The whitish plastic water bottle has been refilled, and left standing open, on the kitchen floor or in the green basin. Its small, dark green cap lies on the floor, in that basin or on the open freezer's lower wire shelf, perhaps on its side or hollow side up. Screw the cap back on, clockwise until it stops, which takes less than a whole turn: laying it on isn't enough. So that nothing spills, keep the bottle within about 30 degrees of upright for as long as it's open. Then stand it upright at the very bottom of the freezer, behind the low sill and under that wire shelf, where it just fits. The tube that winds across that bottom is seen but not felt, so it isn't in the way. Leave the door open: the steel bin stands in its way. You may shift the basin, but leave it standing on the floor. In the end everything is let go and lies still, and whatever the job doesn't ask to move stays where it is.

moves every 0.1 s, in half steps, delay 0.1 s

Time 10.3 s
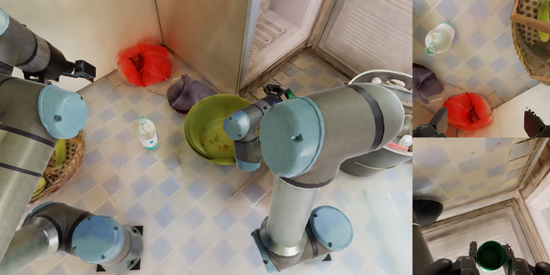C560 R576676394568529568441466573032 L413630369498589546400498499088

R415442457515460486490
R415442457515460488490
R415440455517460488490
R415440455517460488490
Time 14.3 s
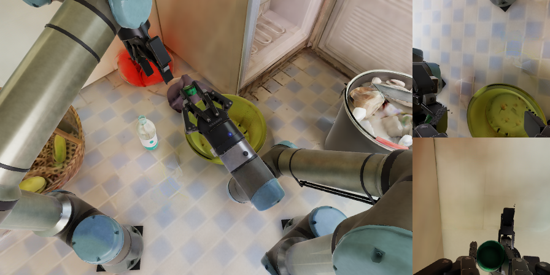C560 R489617350441474577421500439031 L477618356534588466439548563088

L568470479480520484500
L529486493491508493500
L508496499
hold
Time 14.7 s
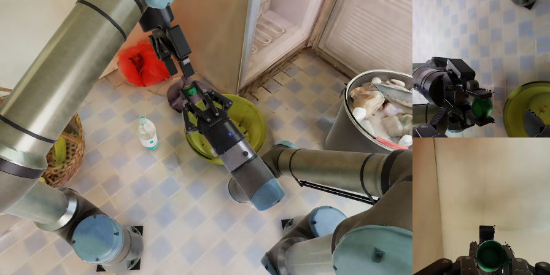C560 R489617350441474577421500439032 L488613352537580452452561563088

hold
hold
L503506494500500500465
L507510489500500500465
L508514485500500500466
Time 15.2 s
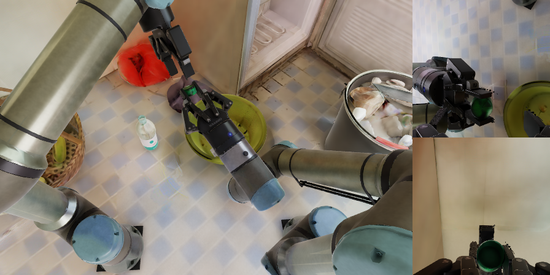C560 R489617350441474577421500439032 L488613352537579452452561563079

L509512487500500500482
L505508491
L505508493
L503508494
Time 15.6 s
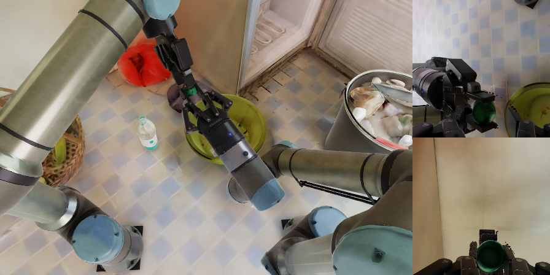C560 R489617350441474577421500439032 L490615350537579452452561563053

L505510491
L505508491
L505508493
L503508494
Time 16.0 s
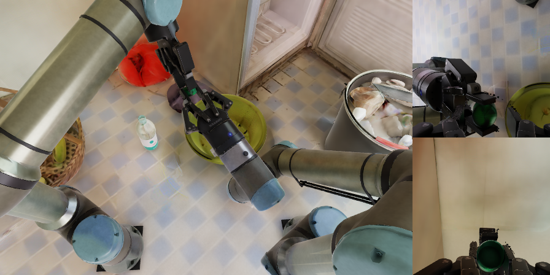C560 R489617350441474577421500439032 L491617349537579452452561563053

L502506496
L502506496
L504506496
L504506496
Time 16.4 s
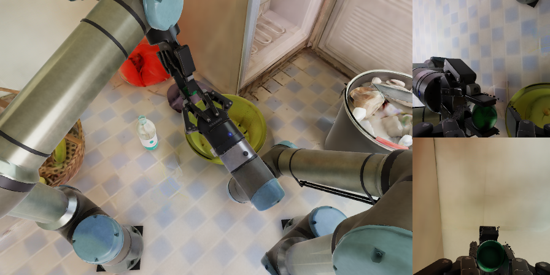C560 R489617350441474577421500439032 L491618349537579452452561563053

L504504496
L502504496
L502504496
L502504496
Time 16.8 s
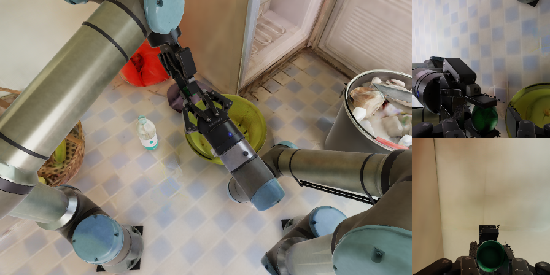C560 R489617350441474577421500439031 L492619348537579452452561563053

L502504496
L502502496
L502502498
L502502498
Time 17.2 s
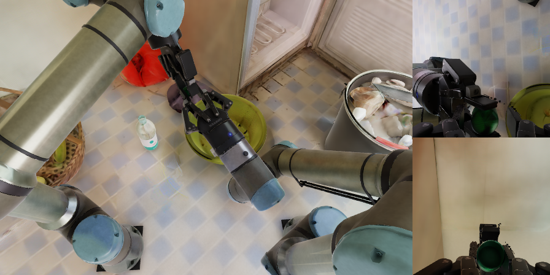C560 R489617350441474577421500439031 L492620347537579452452561563053

L502504496
L502504496
L502504496
L502504498
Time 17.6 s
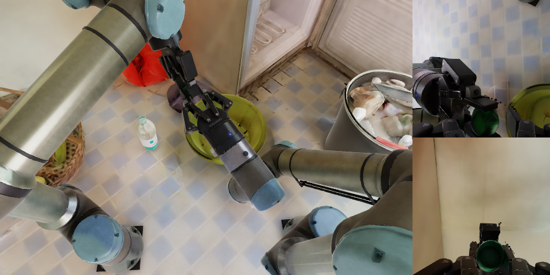C560 R489617350441474577421500439031 L492621347537580452452561563053

L502502498500500500460
L500500498500500500460
L500500498500500500460
L500500498500500500464
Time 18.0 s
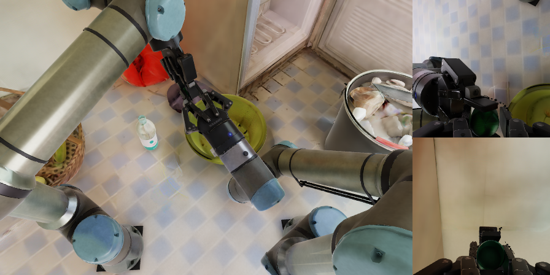C560 R489617350441474577421500439031 L492621347537579452452561563034

L500500500500500500469
L500500500500500500469
L498500500500500500469
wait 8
R500500500500500500540
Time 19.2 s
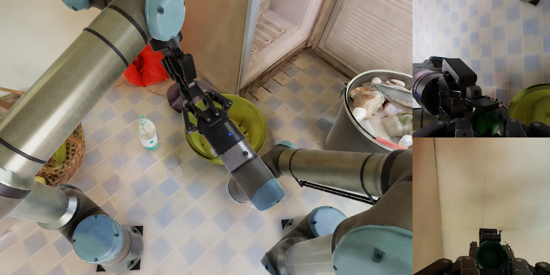C560 R489617350441474577421500439031 L492621347537579452452561563032

R500500500500500500540
R500500500500500500540
R500500500498500500540
R500500500498500500536
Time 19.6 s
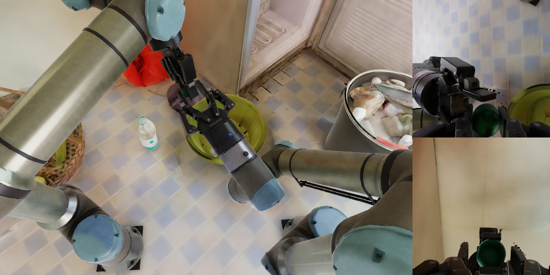C560 R489617350441473577421500439052 L492621347537579452452561563032

R500500500500500500523
R498502500500500500510
hold
hold
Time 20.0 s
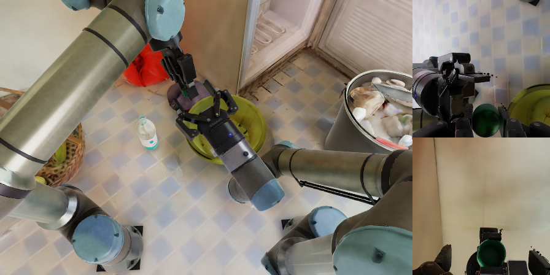C560 R489617350441474577421500439087 L492621347537579452452561563032

hold
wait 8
L488472515
L475444533
L467422548
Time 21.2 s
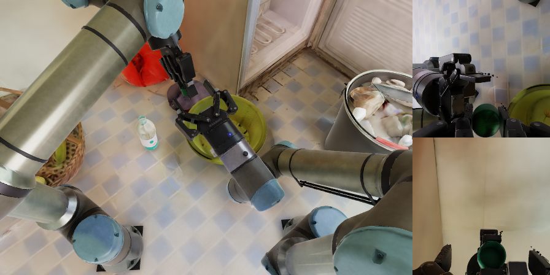C560 R489617350441474577421499439087 L492620347537579452452561563032

L465426548
L477454531
L492480515
hold
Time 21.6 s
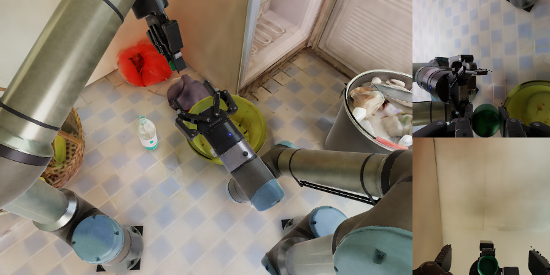C560 R489617350441474577421499439087 L486607355537579452452561563032

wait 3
L496510504502500502490
L486538516505496510490
L467578530512492519490
L448614544517486526490
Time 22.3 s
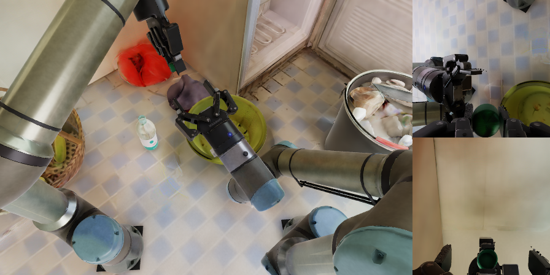C560 R489617350441474577421499439087 L485611357535582454449558564032

L431642552523482532490
L416660557526476535490
L405666556530472537490
L397664553532470535490
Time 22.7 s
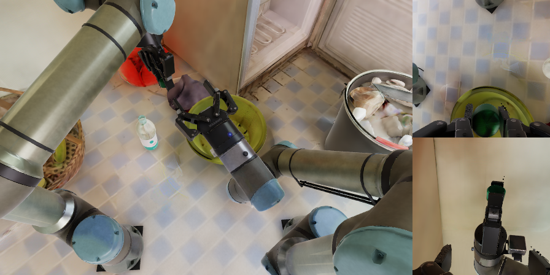C560 R489617350441474577421499439087 L472636366522593470432537563032

L396654545534470533490
L399638535531470529490
L410614526527472523490
L427584516522478518490
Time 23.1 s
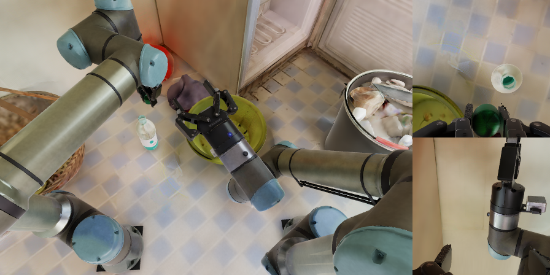C560 R489617350441474577421499439087 L454664374506599492416510554032

L453550509513486511490
L478522502507494505490
L494506501
hold
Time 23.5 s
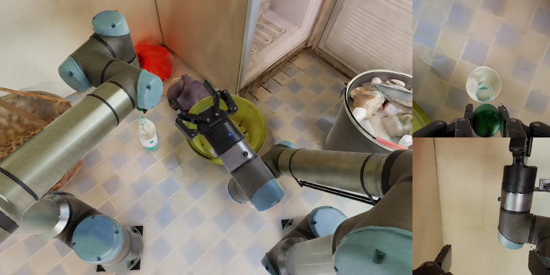C560 R489617350441474577421499439087 L447672376500600500412500547032

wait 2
R491514507496498496500
R463556528484496486500
R427616550469492471500
R396680563453490457500
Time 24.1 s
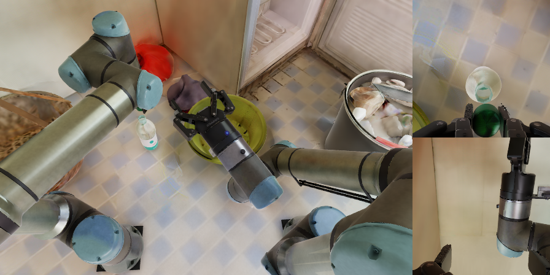C560 R486623352439481577422500438087 L446673376500600500412500547032

R387726556444486448500
R392756540440484444500
R409762518440484444500
R433744495444486450500
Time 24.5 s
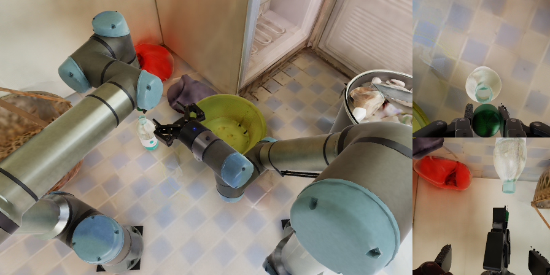C560 R469657361434521572426502432087 L446673376500600500412500547032

R458700482455488458500
R478630482471492473500
R491560491487496487500
R498516496
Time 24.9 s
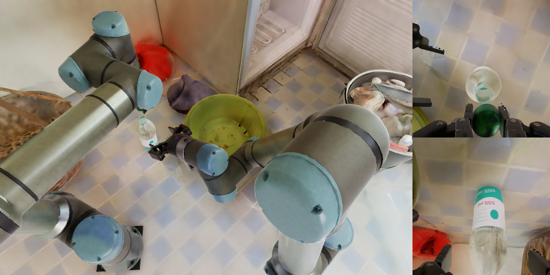C560 R459695360440558555432500426087 L446673376500600500412500547032

hold
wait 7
R482510518
R441534552
R406558584
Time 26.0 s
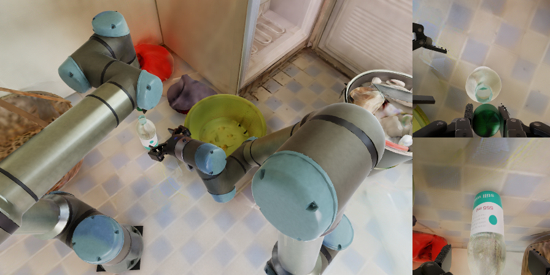C560 R457697361441559554432500426087 L446673376500600500412500547032

R412560578
R452536543
R485510514
hold
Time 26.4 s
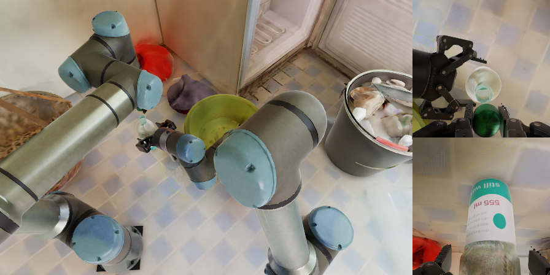C560 R445706372441559554432500426087 L446673376500600500412500547032

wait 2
R498500502
R496500504
R494502505
R496504504
R496506502
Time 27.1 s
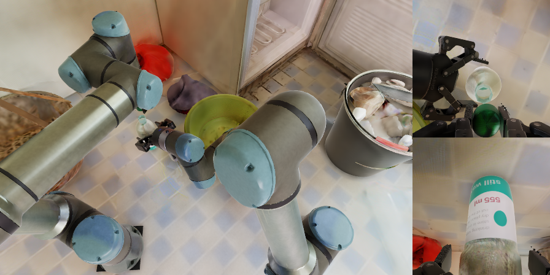C560 R444705373440559554432500426087 L446673376500600500412500547032

R496504502
R496504502
R496502502
R496504502
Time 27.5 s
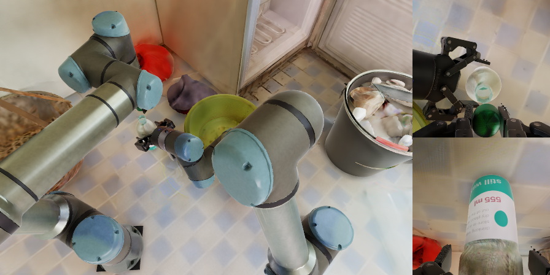C560 R443706373440559554432500426087 L446673376500600500412500547032

R496504502502500500500
R496504502
R496504502
R496502502
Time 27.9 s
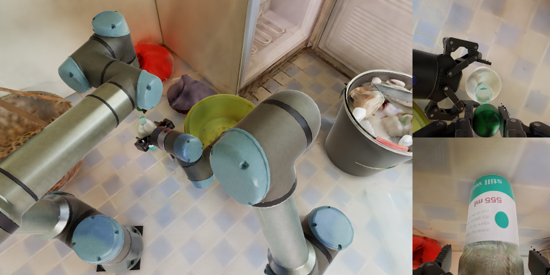C560 R443706374441559555432500426087 L446673376500600500412500547032

R496504502
R496502502
R496504502500500500460
R498504500500500500460
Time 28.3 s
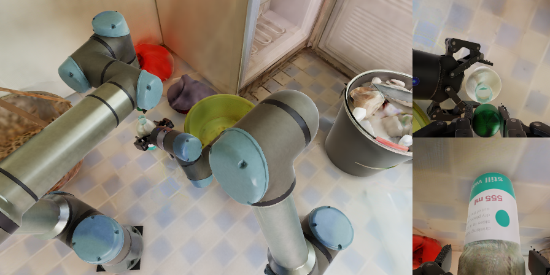C560 R442707375441559555432500426087 L446673376500600500412500547032

R500502500500500500460
R500500498500500500460
R500500500500500500460
R500500498500500500460
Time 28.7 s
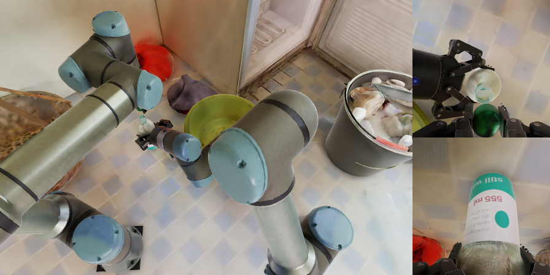C560 R442707375441558555432501426067 L446673376500600500412500547032

R500500500500500500460
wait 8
L497516494
L494544481
L491556475
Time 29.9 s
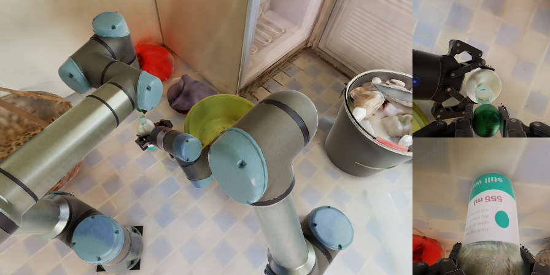C560 R442707375441558555432501426067 L446673375500600500412500547032

L494536483
L500510496
hold
hold
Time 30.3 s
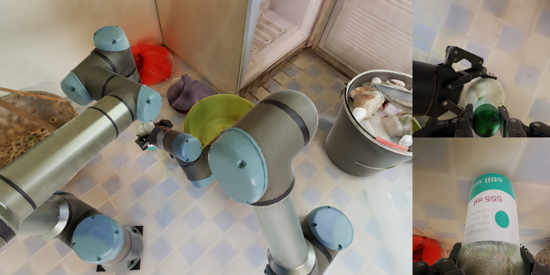C560 R442707375441558555432501426067 L445680372500600500412500547032

hold
L502504500500490500490
L502510500500478500490
L502512500500474500490
L500512500500480500490
L500510500500484500490
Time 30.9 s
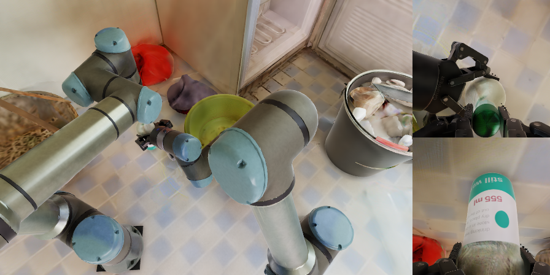C560 R442707375441558555432501426067 L445681372500600500407500536032

L500512500500484500490
L500510500500482500490
L500510500500484500490
L500510498500484500490
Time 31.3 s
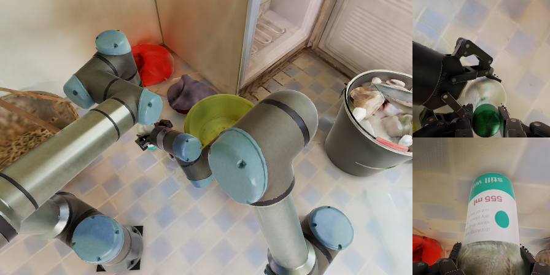C560 R442707375441558555432501426067 L445683373500600500404500527032

L500510498500484500490
L500510498500482500490
L500510500498484500490
L500508500498490500490
